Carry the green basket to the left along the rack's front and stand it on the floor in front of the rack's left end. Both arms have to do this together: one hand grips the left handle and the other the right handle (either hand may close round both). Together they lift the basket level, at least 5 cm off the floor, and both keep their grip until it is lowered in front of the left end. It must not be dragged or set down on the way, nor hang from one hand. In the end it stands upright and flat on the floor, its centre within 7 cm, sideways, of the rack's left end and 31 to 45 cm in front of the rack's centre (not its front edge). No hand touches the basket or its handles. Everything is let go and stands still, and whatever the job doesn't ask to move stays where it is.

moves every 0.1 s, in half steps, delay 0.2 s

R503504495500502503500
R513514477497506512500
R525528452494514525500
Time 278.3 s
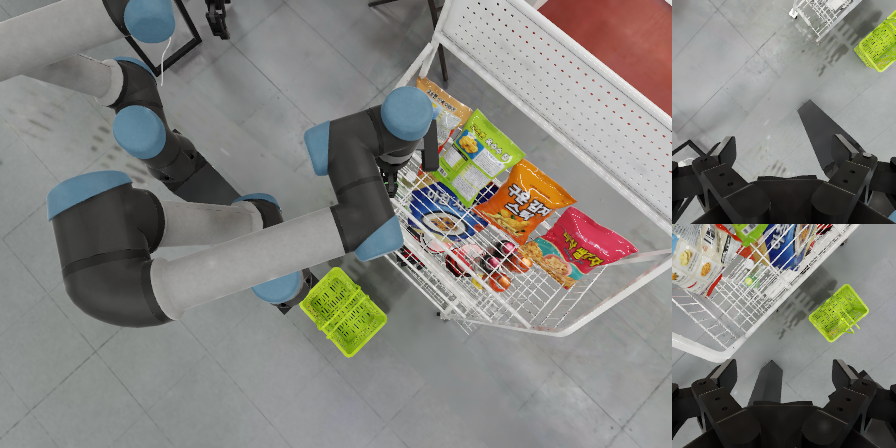C579 R523710316500600501503501400085 L433708405501600502503502400085

R533540425493522536500
R534548404496530547500
R530548389501534556500
R524544379506538562500
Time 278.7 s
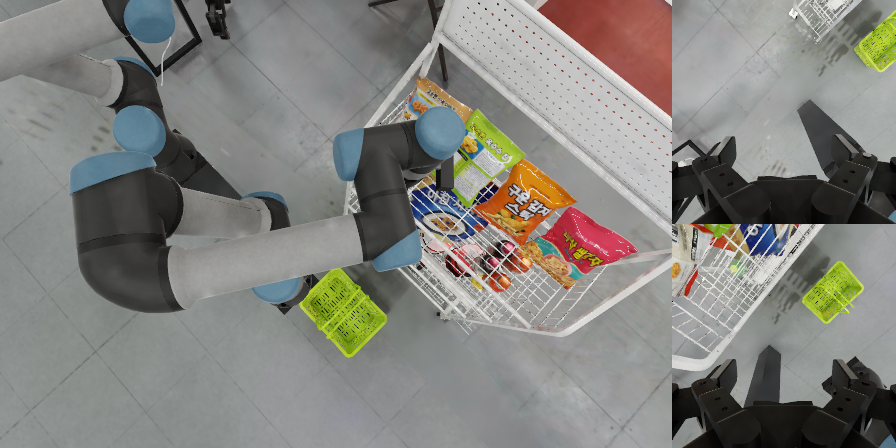C579 R528717302476597500488497401085 L433708405501600502503502400085

R515536375513540564500
R507526377520544563500
R499514383527544560500
R494506393532542553500
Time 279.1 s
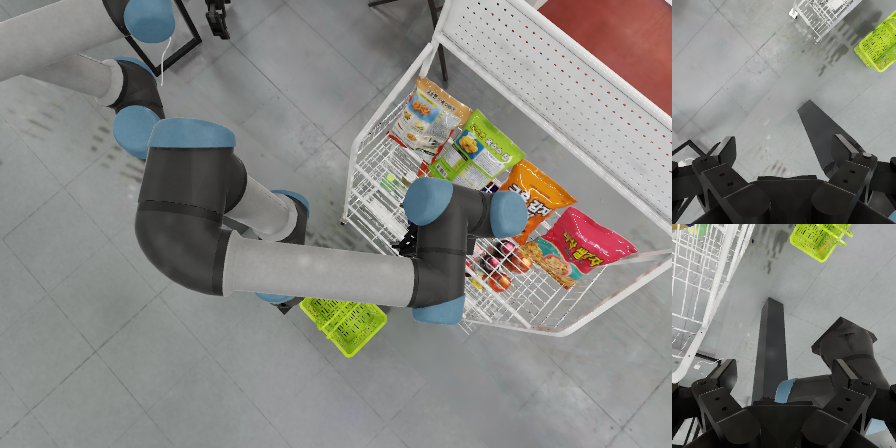C579 R531723280442579519464496407085 L433708405501600502503502400085

R491498405533538545500
R489494422530534535500
R491492441524526527500
R494494464515518516500
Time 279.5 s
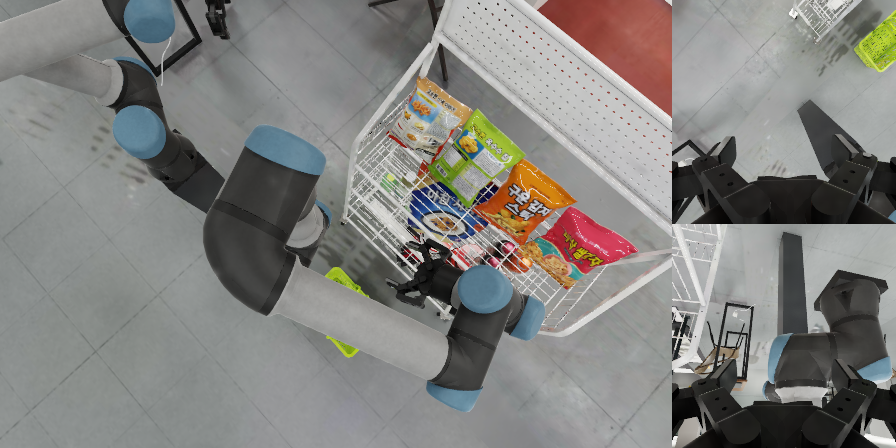C579 R530723263431556547444501417085 L433708405501600502503502400085

R498498484508508507500
hold
hold
hold
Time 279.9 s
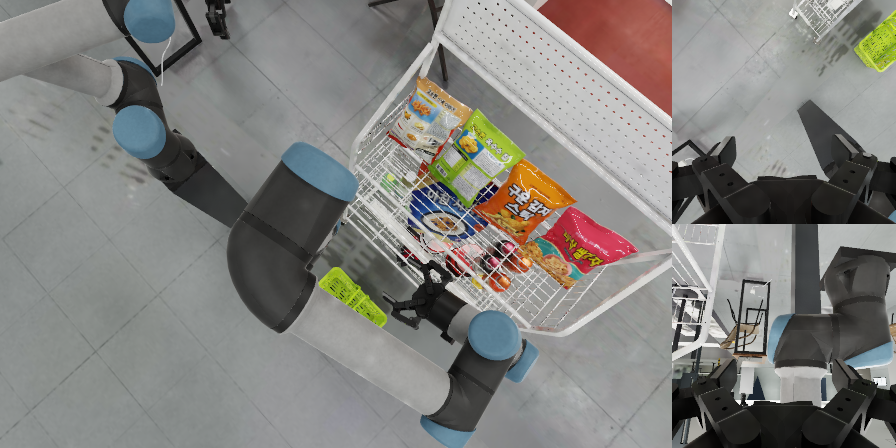C579 R529722260432550553440502420085 L433708405501600502503502400085

hold
R502502499
R513510490503496500500
R527522476507494499500
R542536459512490496500
R554550446515486493500
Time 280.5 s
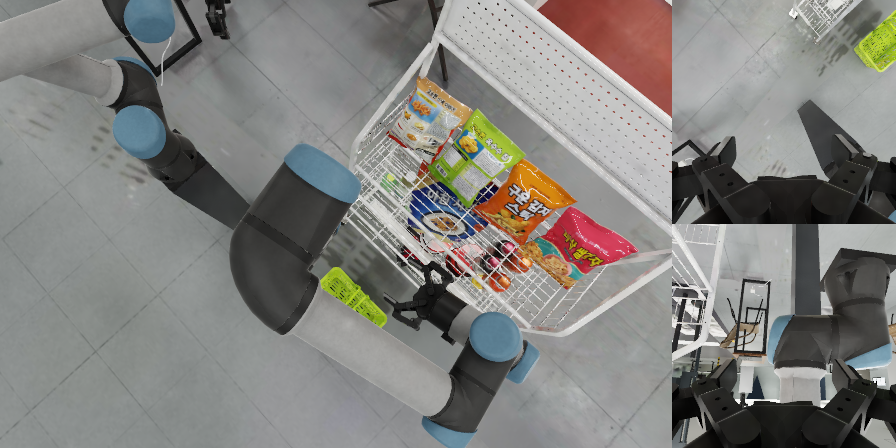C579 R532725257431549553441505419085 L433708405501600502503502400085

R566566435518482491500
R574586426521480491500
R579606416524480491500
R581626412527478489500
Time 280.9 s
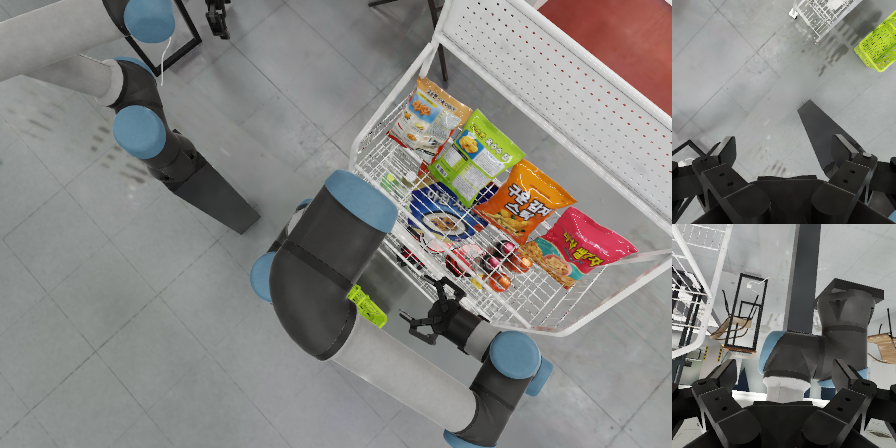C579 R542735247428547552449516415085 L433708405501600502503502400085

R580646408530476489500
R576670409533474487500
R569692410534472488500
R556710417536472487500
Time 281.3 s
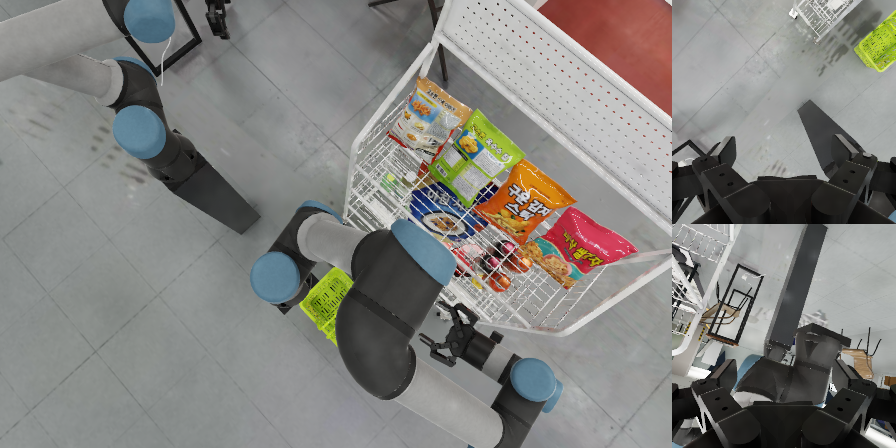C579 R557760231424543549464534413085 L433708405501600502503502400085

R543728422538472487500
R526742433540474489500
R508754445541474488500
R488760459541474488500
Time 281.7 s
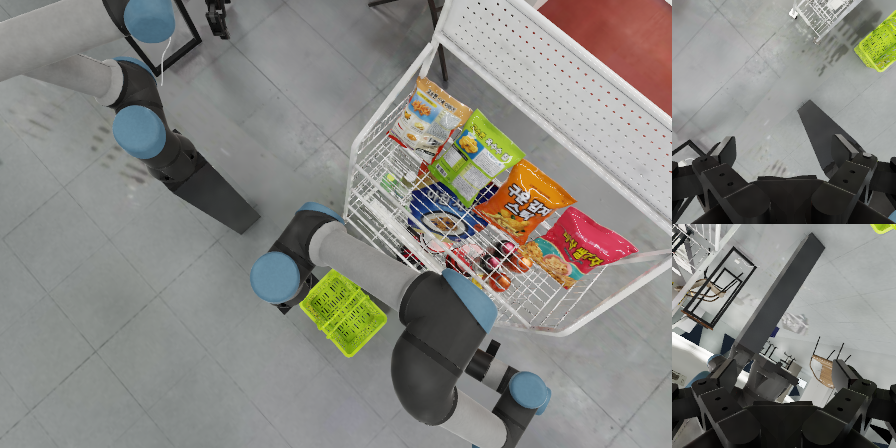C579 R566806216419537545484559421085 L433708405501600502503502400085

R470764472542474489500
R453760486541476490500
R437754501541478490500
R422742514541478490500
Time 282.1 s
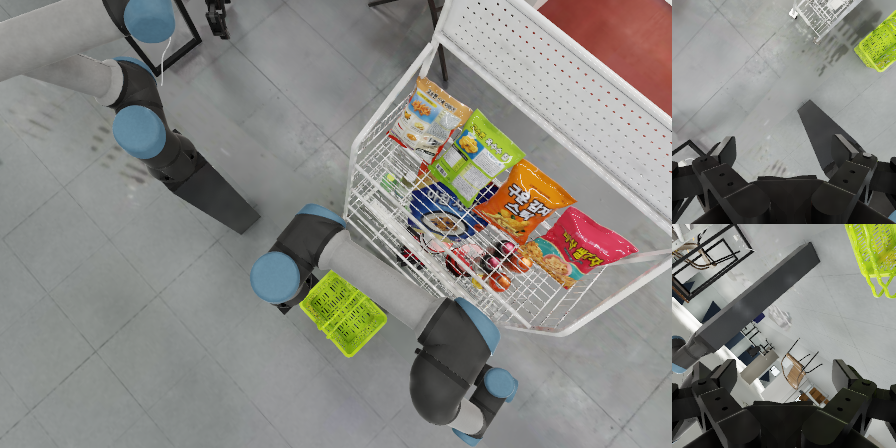C579 R561848211415532541498577436085 L433708405501600502503502400085

R412728524539480492500
R404710533536480494500
R402688540533484494500
R402666545531484493500
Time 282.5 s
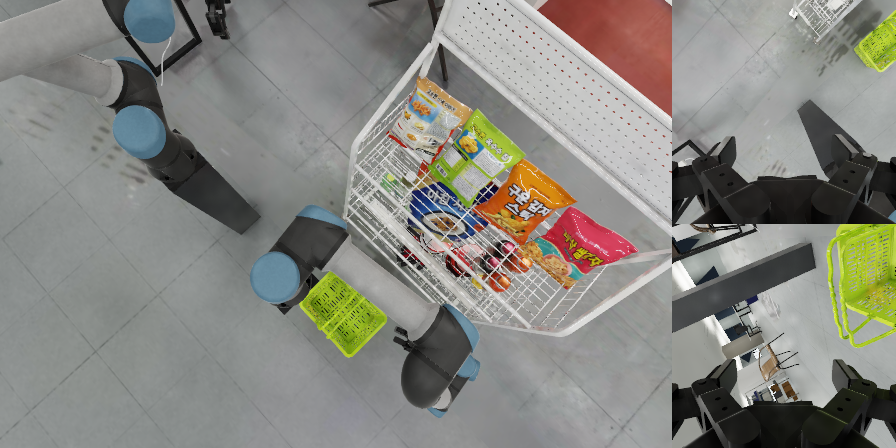C579 R544894216411527537511591460085 L433708405501600502503502400085

R408642545528488493500
R417618540523490497500
R431592535519492498500
R447566527514494499500
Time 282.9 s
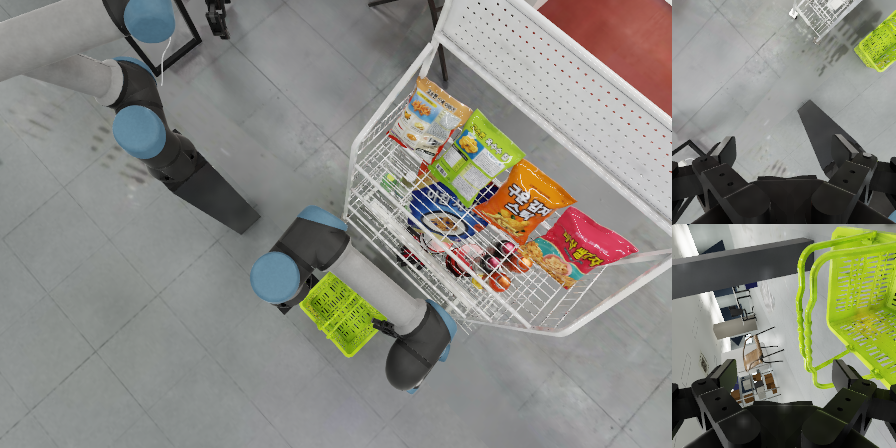C579 R530917223409524535516595475085 L433708405501600502503502400085

R467540519509496498500
R485518507
R496506501
hold
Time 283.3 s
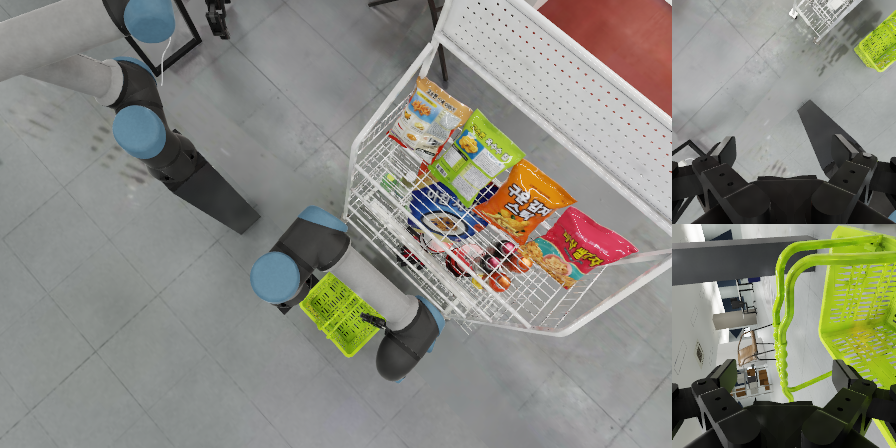C579 R523926227409523534517597482085 L433708405501600502503502400085

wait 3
L506504501
L520518502496496501500
L542538505491490502500
L565562507486482501500
L582586509483478501500
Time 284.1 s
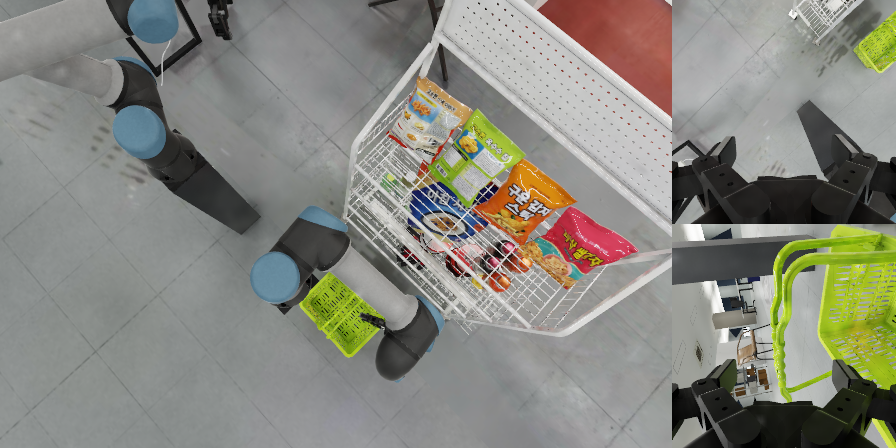C579 R523926227409523533517597482085 L436710405500600500506500400085

L591610512478474502500
L596634511475470504500
L596656511474464506500
L589676509472462507500
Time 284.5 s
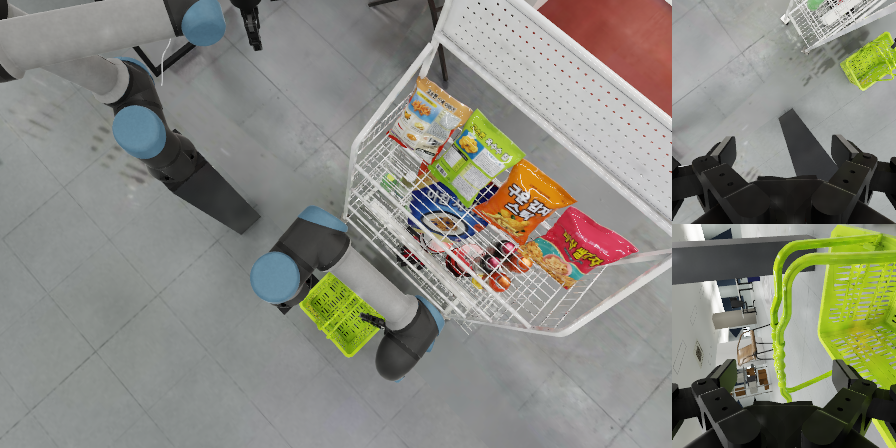C579 R523926227409523533517597482085 L454732407500599485524485404085

L577694507468458508500
L562708501466456509500
L543716494465454510500
L522720485466456512500
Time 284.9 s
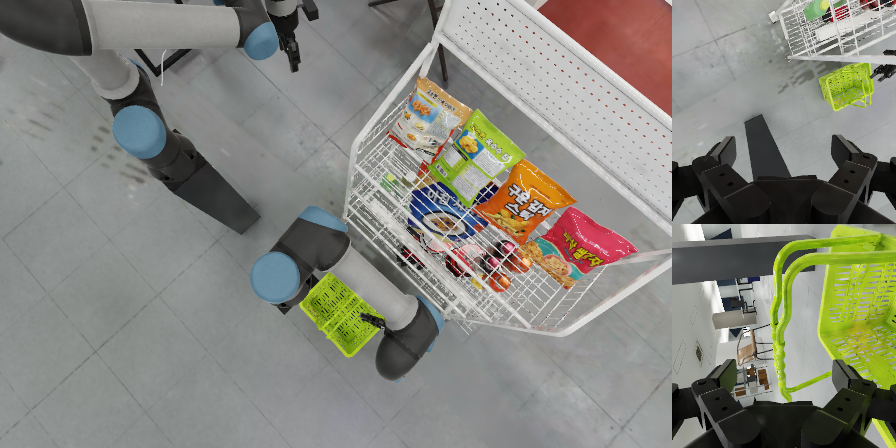C579 R523926227409523533517597482085 L466762408501595468545471416085

L498718476464454513500
L481710467464454513500
L462696456464454513500
L449682449464458513500
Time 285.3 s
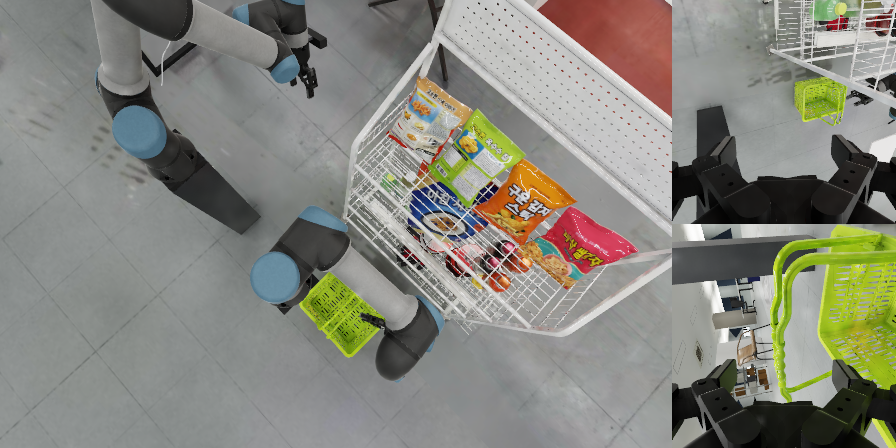C579 R523926227409523533517597482085 L468801404507586449569459440085

L438662442466460515500
L433640438468464515500
L430618438470466514500
L433596441474470513500
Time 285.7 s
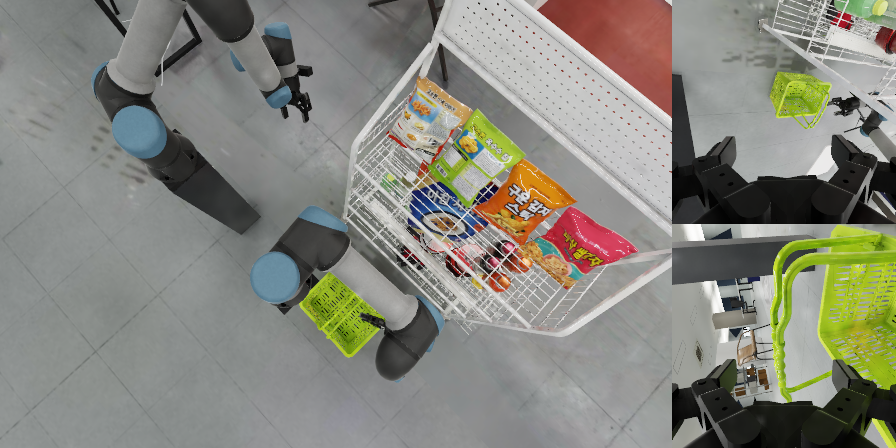C579 R523926227409523533517597482085 L458832394515574435584456469085

L439576446477474510500
L448556454482480509500
L459540464485484507500
L474524477491490505500
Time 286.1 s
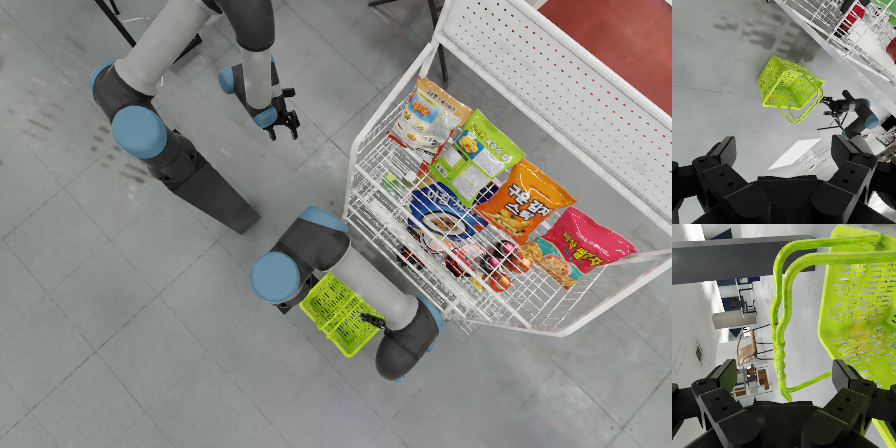C579 R523926227409523533517597482085 L446847383522565427591459491085

L488510489496494501500
L498504497
hold
hold
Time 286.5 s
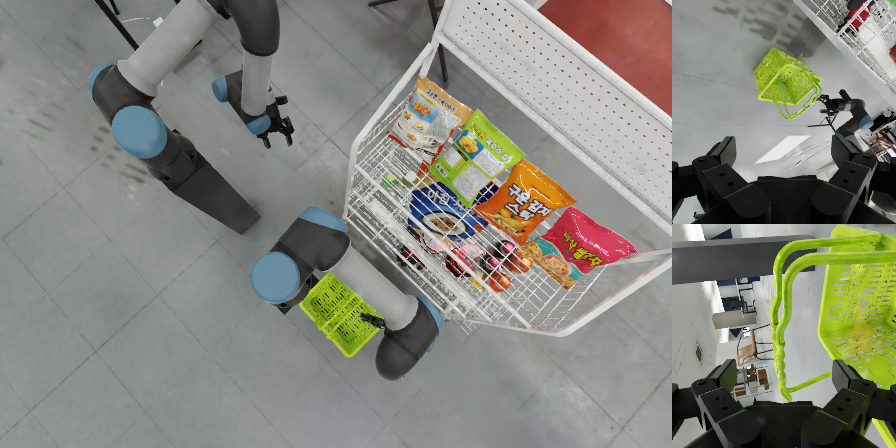C579 R523926227409523533517597482085 L444849381524563426591460496085

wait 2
L507508499500502500500
L527532496504506499500
L557566485509512495500
L582600468515516490500
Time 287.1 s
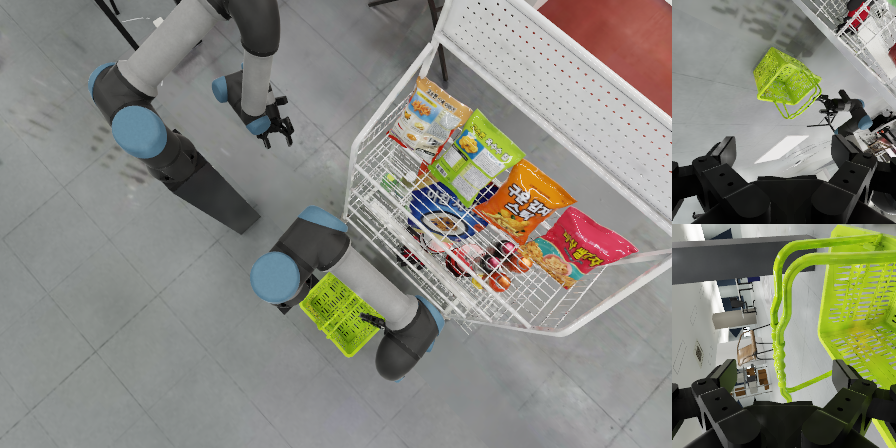C579 R523926227409523533517597482085 L446851381523563426591460494085

L598626447517520486500
L604646422518522483500
L600660395517526479500
L581664371516526475500
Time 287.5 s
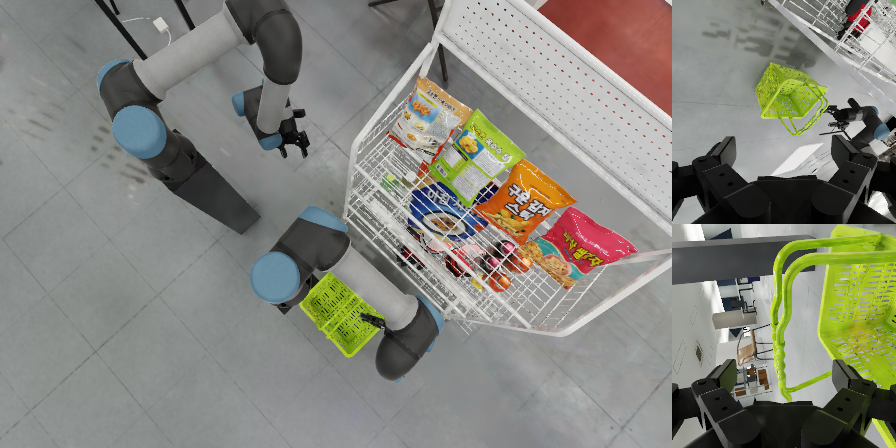C579 R523926227409523533517597482085 L465876371520569431585453478085

L556660353512526473500
L525650345508526471500
L496636344503526472500
L469618358502524473500
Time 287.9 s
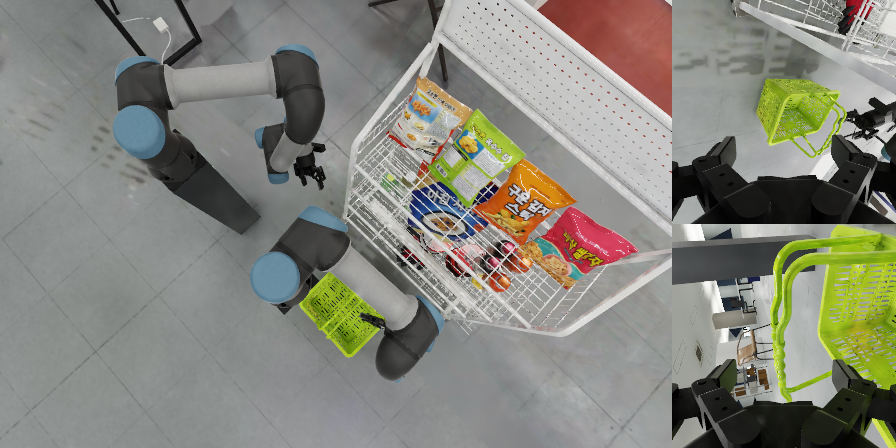C579 R523926227409523533517597482085 L474901348521570432573443463085

L453596377497520477500
L444572401495516481500
L450550427496512485500
L464530457498508491500
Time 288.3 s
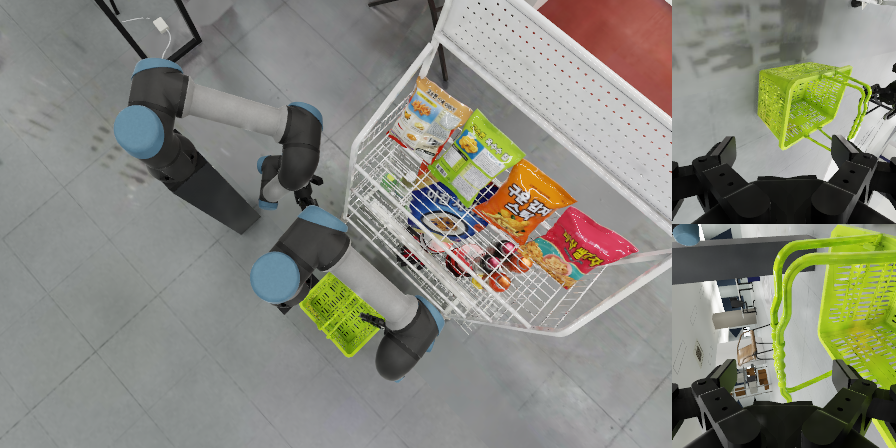C579 R523926227409523533517597482085 L467919325523566429558432455085

L483514482
L496504495
hold
hold
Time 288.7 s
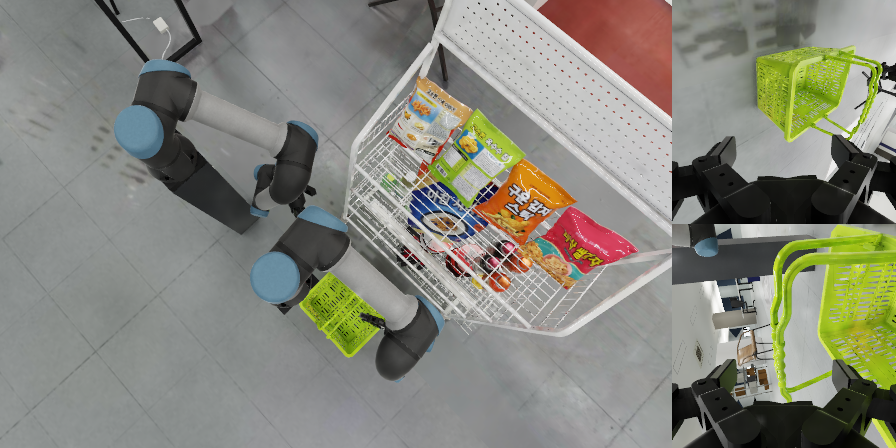C579 R523926227409523533517597482085 L463923320523565427554429454085

hold
L511504491
L535516470508500497500
L566530435512500493500
L593538392517498489500
L609534351515496483500
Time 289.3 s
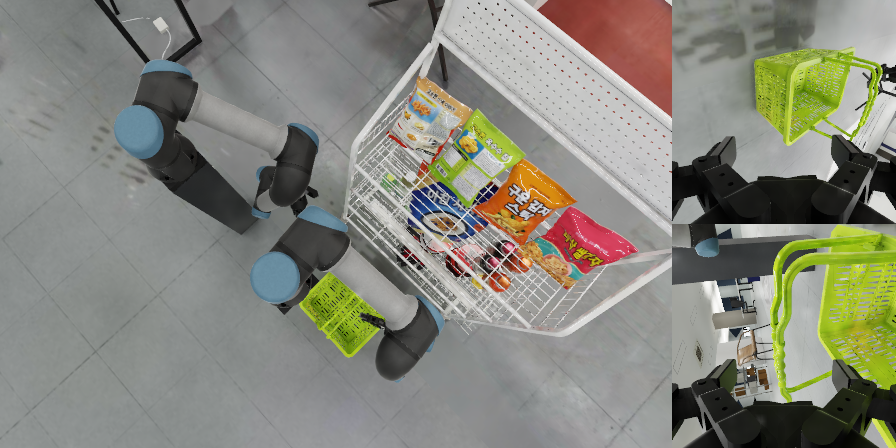C579 R523926227409523533517597482085 L470927312525568431551430450085

L611520312512492480500
L597502279503490478500
L574482259495488478500
L544468260488488479500
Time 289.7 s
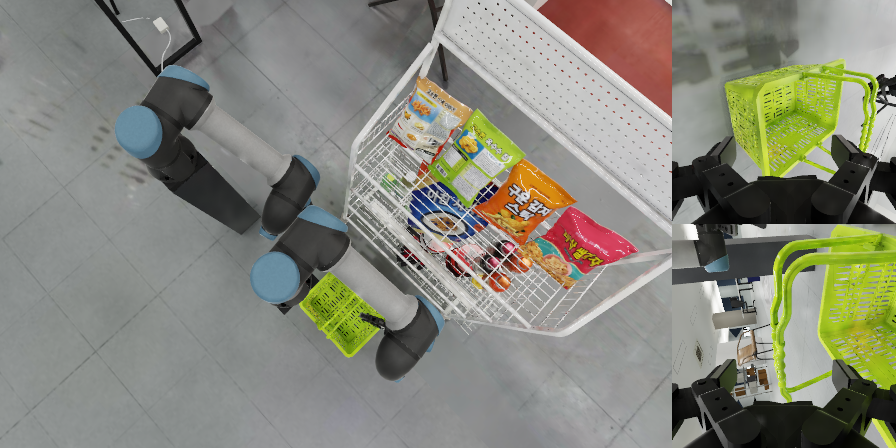C579 R523926227409523533517597482085 L490929277537567436545427449085

L514458284486490483500
L497460326486492488500
L490472388489494493500
L493488449495496497500
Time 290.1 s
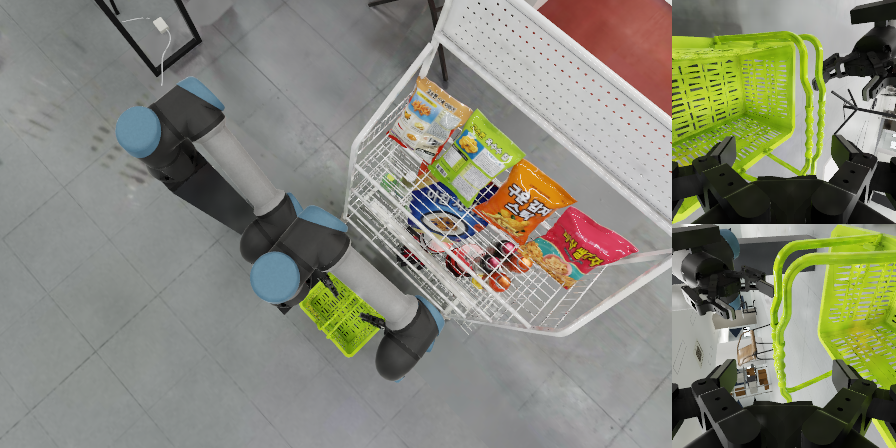C579 R523926227409523533517597482085 L493923243547558433540419457085

L497500490
hold
hold
hold
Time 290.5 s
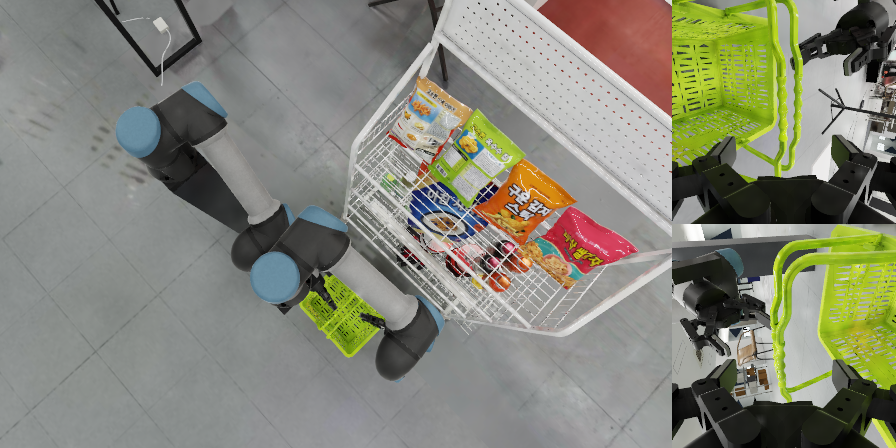C579 R522926227409523533517597482085 L493921237549556433539417460085

hold
R488500504500500500495 L507506492501502502495
R478502507500500500495 L513512484501502502495
R478500507 L513512484500502500495
R481502505500500500481 L513514484500500500481
R480502503500500500481 L515514483500500500481
R474502506499500498483 L517518479500500500482
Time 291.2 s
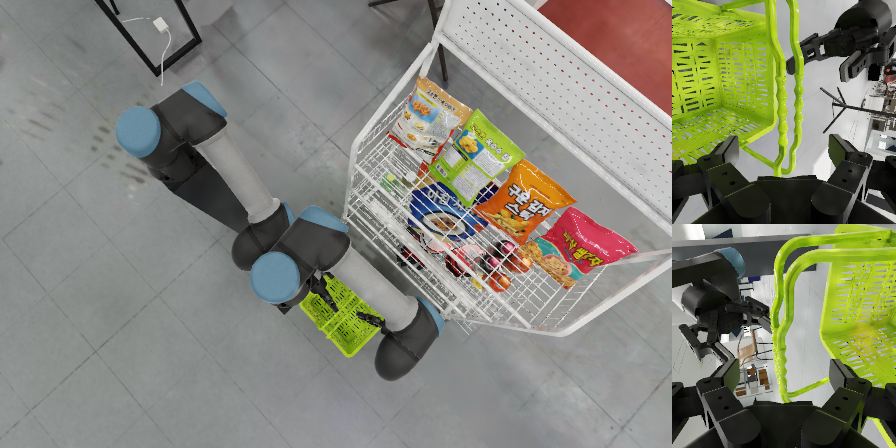C579 R519927228408522533517597482079 L494923234548556432539418459079

R472502507499500498478 L517518479500500500476
R473502508500500500481 L517518479500500500481
R477504506500500500482 L517518479500500500481
R479504506500500500489 L513516484500500500488
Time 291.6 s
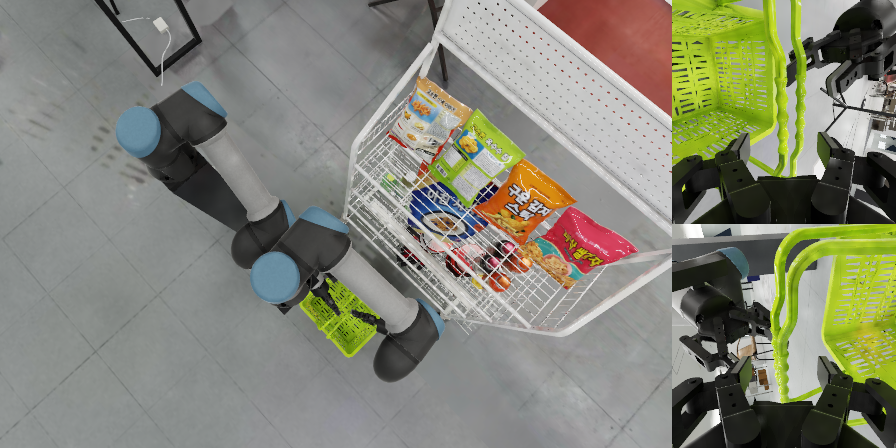C579 R514927230408523533517597482045 L497926230548556432539418459046

R479504506500500500492 L512514486500500500492
R488502502500500500491 L507508492500500500490
R491502502 L506504495
R496500501500500500466 L502502499500500500466
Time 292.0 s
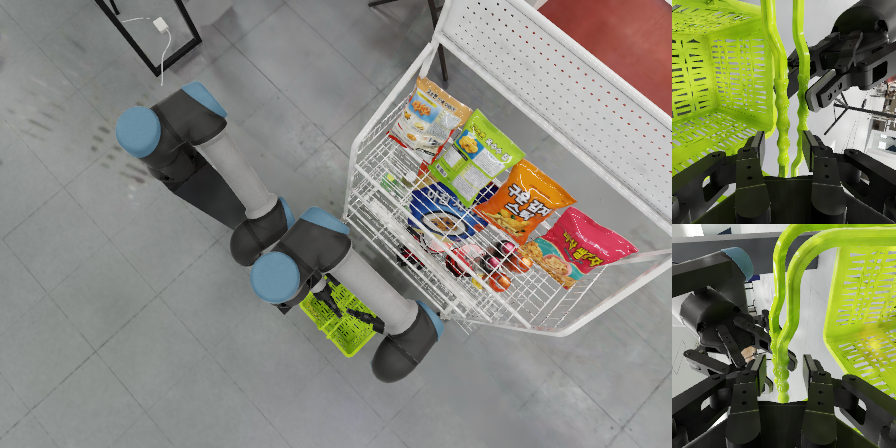C579 R510928231408523533517597482033 L499929227548556432539417459033

R498500501500500500468 L502502499500500500468
R498500501500500500470 L500500500500500500469
R500500500500500500485 L501500502500500500484
R500500500500500500488 L500498500500500500488
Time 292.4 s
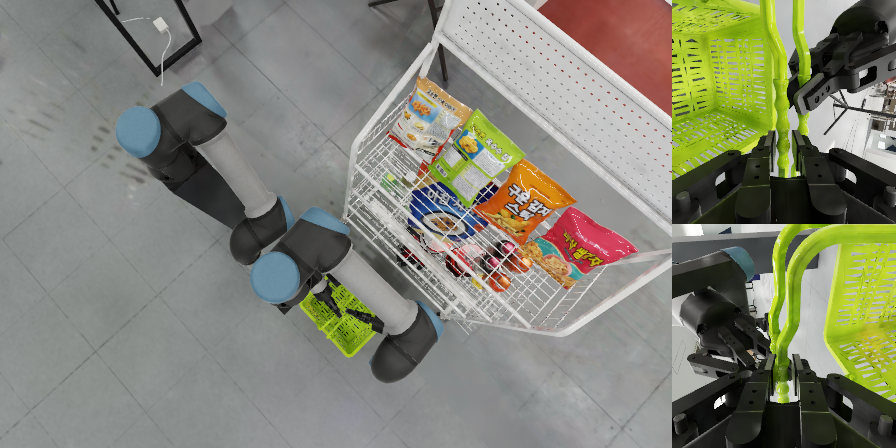C579 R510928231408522533517597482012 L500929227548556432539418459012

R500500500500500500488 L502498499500500500488
R500500500499500498488 L502498499500500500488
hold
hold
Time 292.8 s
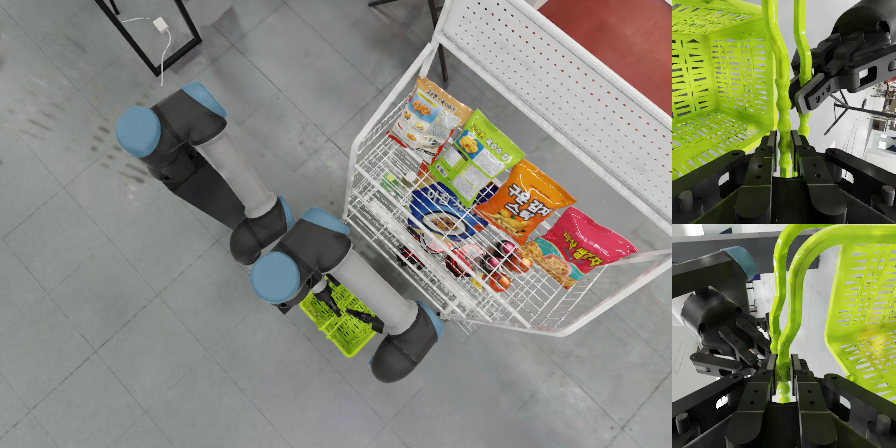C579 R510928231408523533517597482012 L499929227548556432539418459012

hold
hold
R502490499 L502488499
R502480499 L502478499
R502470499 L502468499
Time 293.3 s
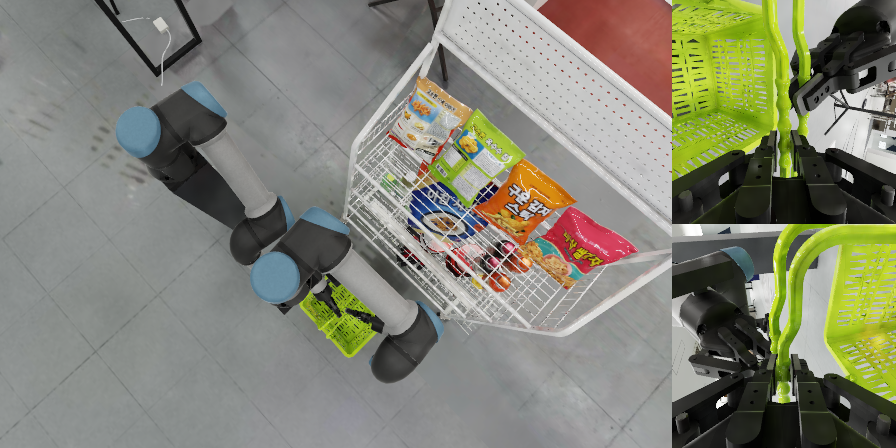C579 R509928231408523533517597481012 L499928227547556432539418459012

R503466498 L503466498
R503466498 L503464498
R503466495 L503464498
R503464495 L503462498
